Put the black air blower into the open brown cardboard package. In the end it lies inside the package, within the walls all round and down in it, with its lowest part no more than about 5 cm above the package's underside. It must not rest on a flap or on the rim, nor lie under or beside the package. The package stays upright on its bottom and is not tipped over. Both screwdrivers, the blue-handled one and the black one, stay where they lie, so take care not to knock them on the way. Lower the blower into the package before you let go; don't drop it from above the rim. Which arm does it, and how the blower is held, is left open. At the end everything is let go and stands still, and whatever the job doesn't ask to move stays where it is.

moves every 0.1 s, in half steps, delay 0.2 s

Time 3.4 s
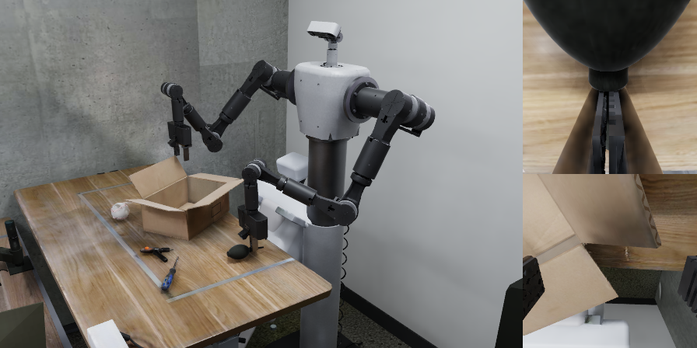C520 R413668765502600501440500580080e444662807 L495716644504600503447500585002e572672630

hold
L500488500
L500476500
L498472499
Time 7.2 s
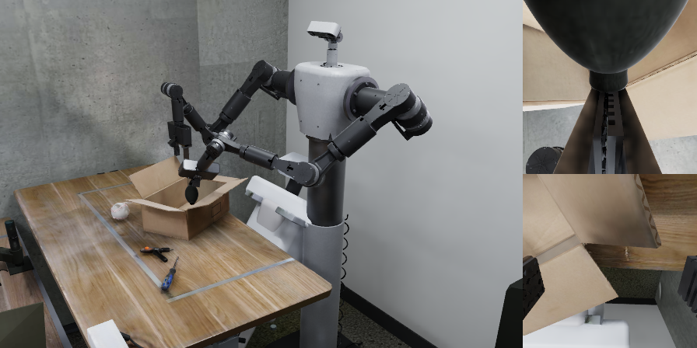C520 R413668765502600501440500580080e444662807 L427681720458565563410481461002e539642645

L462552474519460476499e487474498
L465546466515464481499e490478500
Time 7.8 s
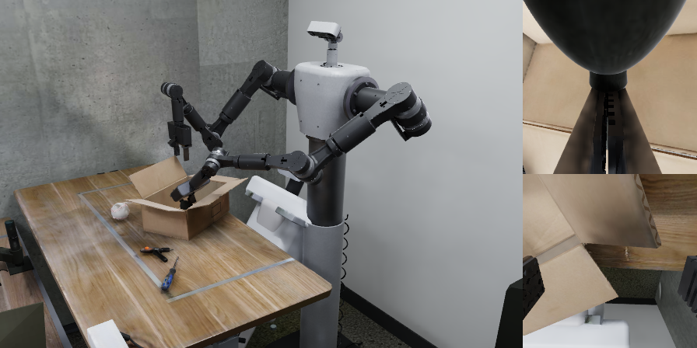C520 R413668765502600501440500580080e444662807 L416696714448563557435514425002e535635645

hold
hold
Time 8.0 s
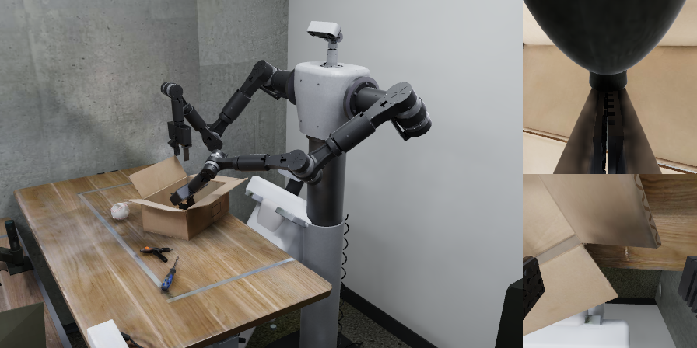C520 R413668765502600501440500580080e444662807 L415698712447564556438516423002e534634645

hold
hold
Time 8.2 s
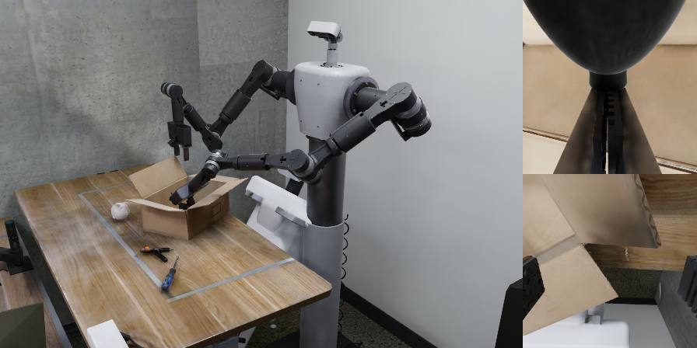C520 R413668765502600501440500580080e444662807 L415698712447564556438516423002e534634645

L500502500
L500504500
L500506500
L500506500e505516513
L500506500e505514511
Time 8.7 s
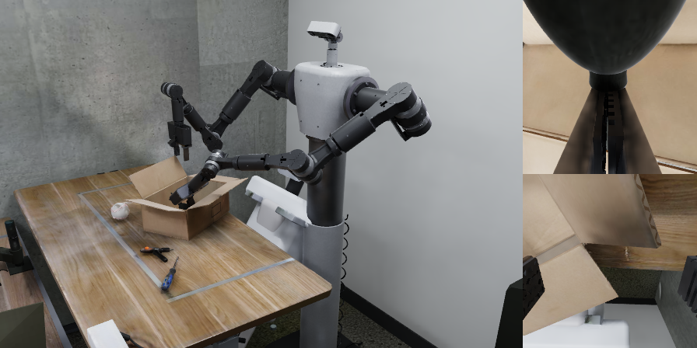C520 R413668765502600501440500580080e444662807 L415698712447564556438516423002e535634645

L501506506
L501504503
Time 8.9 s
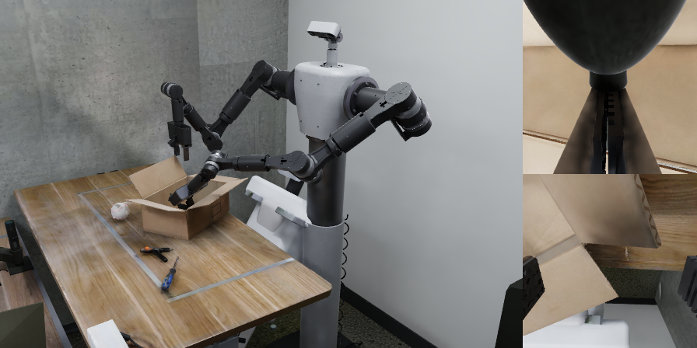C520 R413668765502600501440500580080e444662807 L415698711447564555438515423002e535635646

L500506500
L500504500
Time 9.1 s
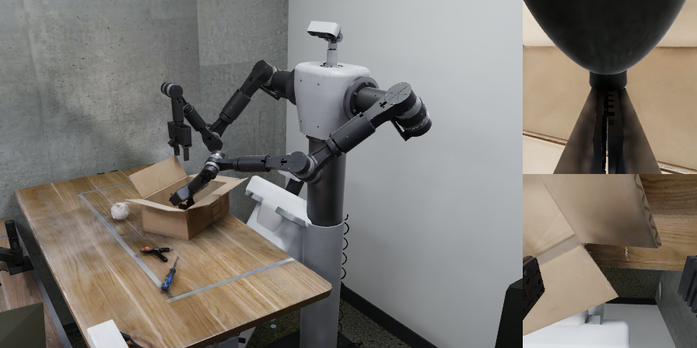C520 R413668765502600501440500580080e444662807 L415699712447564556438516423002e535636646

L501502498500500500539
L500502500500500500539
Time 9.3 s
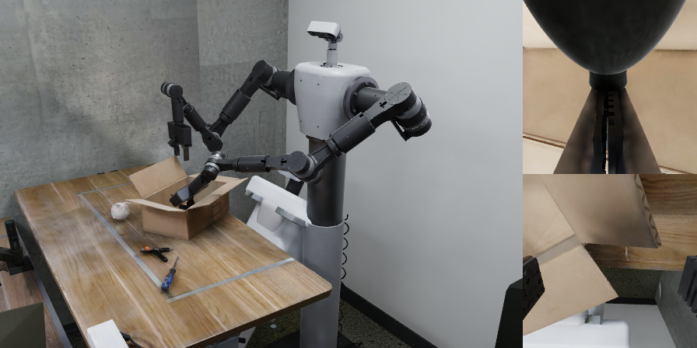C520 R413668765502600501440500580080e444662807 L415700712447564556438516423002e535635646

L501502498500500500524
hold
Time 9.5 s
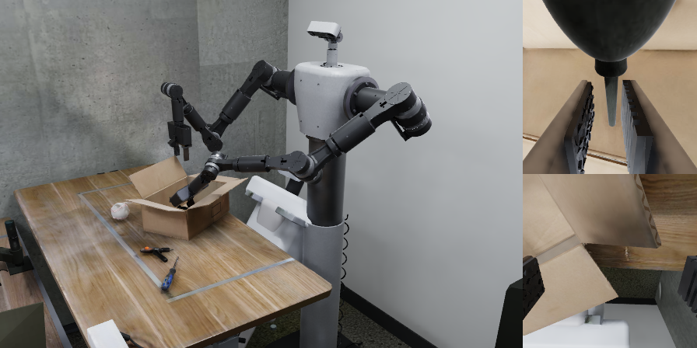C520 R413668765502600501440500580080e444662807 L415700712447564556438516423026e535635646

hold
hold
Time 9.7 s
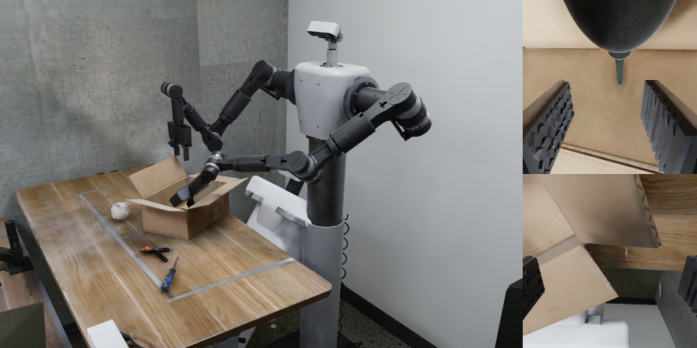C520 R413668765502600501440500580080e444662807 L415700712447564556438516423040e535635646

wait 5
L498468496500504500500e495486489
L498392489501514503500e491462460
L502336482499518509500e491444436
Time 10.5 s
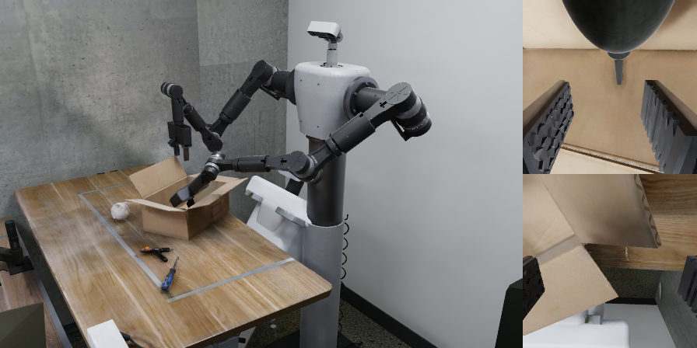C520 R413668765502600501440500580080e444662807 L415699712447564556438516424040e535634645

L505362482499514509500e496452442
L503440485497506505500e498476474
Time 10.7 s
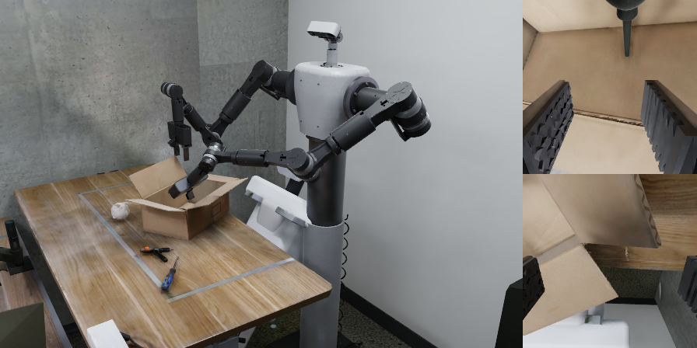C520 R413668765502600501440500580080e444662807 L416685711450563560433516428040e534630641

L498488492
hold
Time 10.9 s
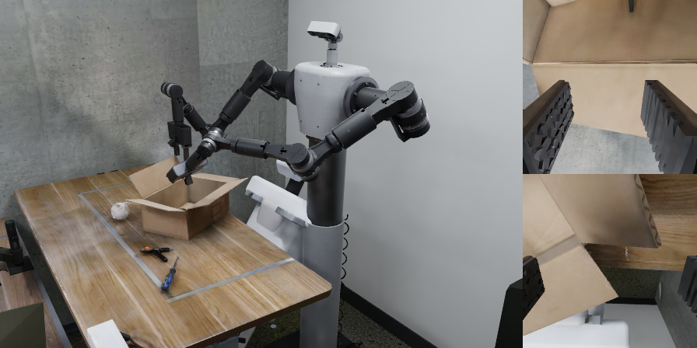C520 R413668765502600501440500580080e444662807 L416673710451561562429513431040e533626636

hold
hold
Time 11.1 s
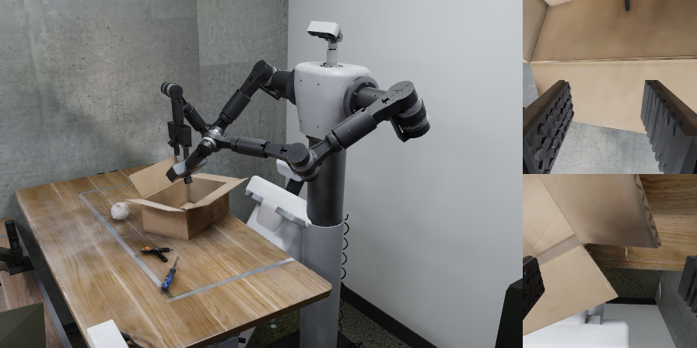C520 R413668765502600501440500580080e444662807 L416672709451562561429513430040e533626636

hold
hold
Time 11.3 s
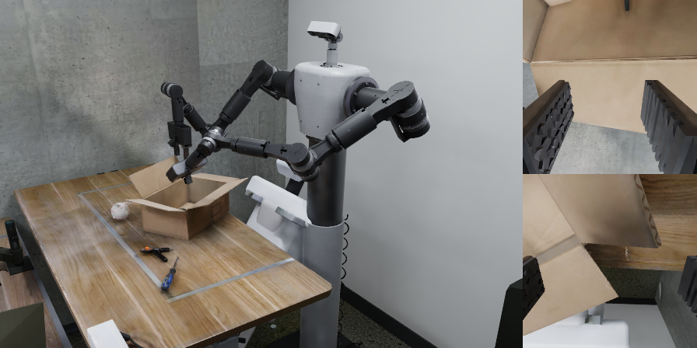C520 R413668765502600501440500580080e444662807 L416672709451562561429513430040e533626636

hold
hold
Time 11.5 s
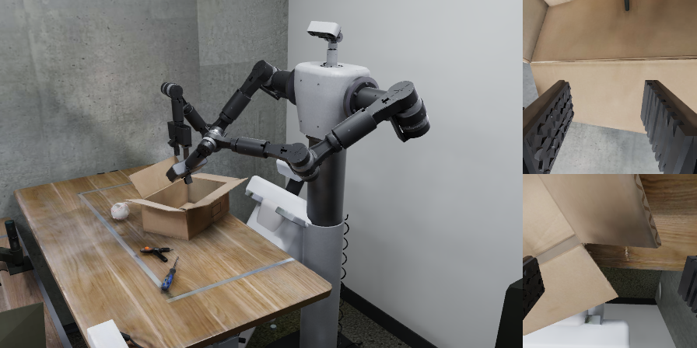C520 R413668765502600501440500580080e444662807 L416672709451562561429513430040e533626636

hold
hold
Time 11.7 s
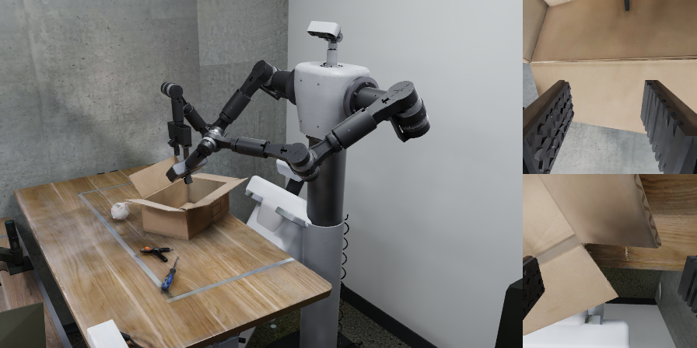C520 R413668765502600501440500580080e444662807 L416672709451562561429513430040e533626636

hold
hold
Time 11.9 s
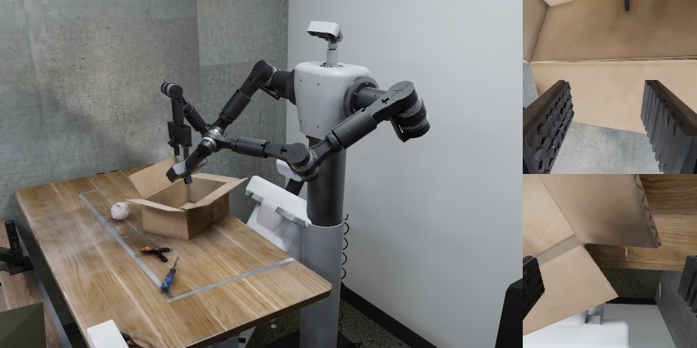C520 R413668765502600501440500580080e444662807 L416672709451562561429513430040e533626636

hold
hold
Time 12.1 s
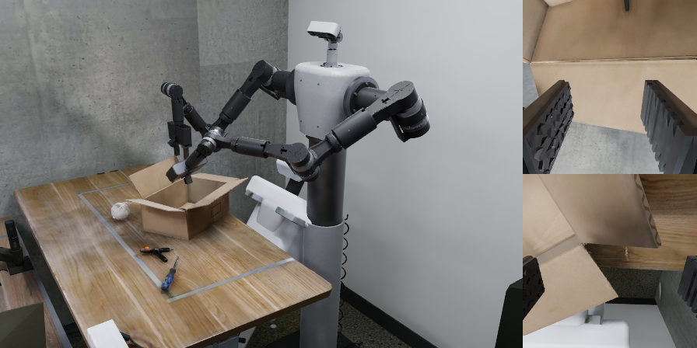C520 R413668765502600501440500580080e444662807 L416672709451562561429513430040e533626636

done
